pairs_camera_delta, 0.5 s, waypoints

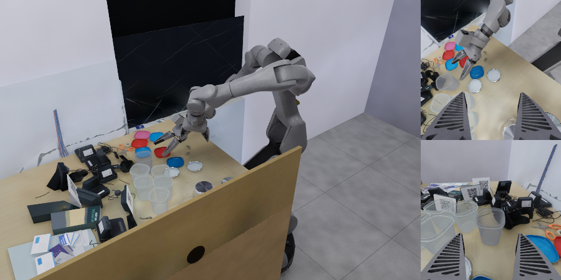R -273 46 2013, -77 64 -5, -47 -50 73, 111. L -74 -13 1752, -6 45 89, 99 16 -1, 113. Camera 1294, 0 -83 -56

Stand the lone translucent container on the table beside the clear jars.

R: position x=+1 y=+0 z=+0 rotation rx=+0.0 ry=-0.1 rz=+0.0 | L: position x=-23 y=-96 z=+6 rotation rx=+25.7 ry=-18.9 rz=-15.7 grip=+6
